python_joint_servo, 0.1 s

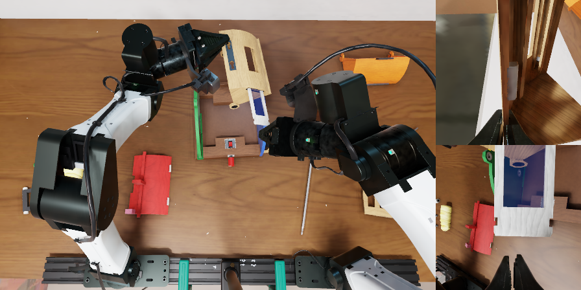R joints 26 72 70 -51 -23 29, 265 -56 253, 34 58 -74, 16 -81 -56, 4. L joints -11 112 70 43 56 89, 477 25 265, 40 -91 1, 1 0 -100, 3. Camera 63 34 786, 32 0 -95, 1 -100 0
right.servo_j([0.446, 1.260, 1.219, -0.898, -0.394, 0.512])
right.gripper.move(0.004)
left.servo_j([-0.190, 1.949, 1.222, 0.749, 0.984, 1.548])
left.gripper.move(0.003)

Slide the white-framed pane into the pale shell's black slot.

right.servo_j([0.456, 1.248, 1.195, -0.890, -0.364, 0.534])
right.gripper.move(0.000)
left.gripper.move(0.000)
